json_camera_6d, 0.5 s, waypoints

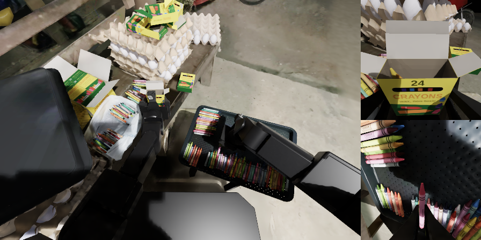R 170 102 655, -30 43 85, 88 46 8, 8. L -101 -88 675, -3 -72 69, 100 -2 2, 70. Base. Camera 596, 1 -50 -86
{"right": {"position": [0.170, 0.102, 0.655], "rotation": [0.358, -0.778, 0.516, 0.885, 0.459, 0.080], "gripper": 0.008}, "left": {"position": [-0.101, -0.088, 0.675], "rotation": [-0.002, -0.694, -0.720, 0.999, -0.024, 0.021], "gripper": 0.070}, "base": [0.000, 0.000, 0.000]}

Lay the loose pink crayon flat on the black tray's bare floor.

{"right": {"position": [0.358, 0.078, 0.641], "rotation": [0.359, -0.774, 0.521, 0.926, 0.364, -0.098], "gripper": 0.003}, "left": {"position": [-0.101, -0.088, 0.675], "rotation": [-0.002, -0.695, -0.719, 0.999, -0.024, 0.021], "gripper": 0.064}, "base": [0.000, 0.000, 0.000]}
